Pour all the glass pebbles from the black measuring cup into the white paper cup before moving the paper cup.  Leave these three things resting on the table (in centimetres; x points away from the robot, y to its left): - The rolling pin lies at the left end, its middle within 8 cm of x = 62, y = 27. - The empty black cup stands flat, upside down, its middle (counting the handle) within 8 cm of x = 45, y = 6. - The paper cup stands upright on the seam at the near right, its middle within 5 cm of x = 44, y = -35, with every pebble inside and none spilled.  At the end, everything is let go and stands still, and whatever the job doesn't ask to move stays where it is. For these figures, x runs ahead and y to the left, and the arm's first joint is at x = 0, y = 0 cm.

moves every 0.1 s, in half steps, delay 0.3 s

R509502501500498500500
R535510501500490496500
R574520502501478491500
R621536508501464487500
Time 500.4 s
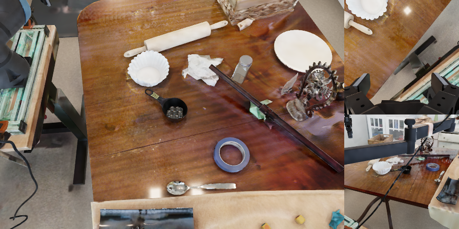C562 R431604395496600500438498421085

R666556516502448482500
R705576531502436478500
R734600550500424474500
R685584545501440479500
R693600562501434477500
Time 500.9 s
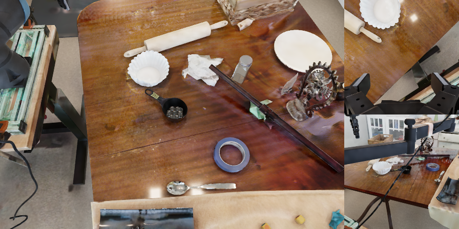C562 R441606395501600500447500415085

R697618581500430474500
R710640603498422470500
R664616588498436477500
R658628601497434475500
R643634610496434476500
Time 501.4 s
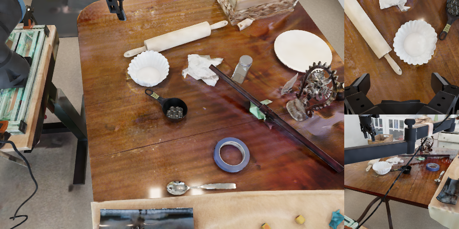C562 R475621403514599503483505402085

R635642619497434475500
R619642621496436476500
R596626609497444479500
R567598585498458485500
R542566557499472490500
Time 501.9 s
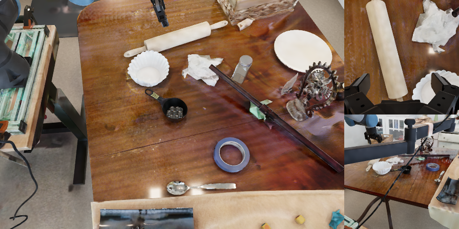C562 R499641418526596508519504402085

R521540535499484494500
R509524520499492497500
R502514511
R501510506
R500508504
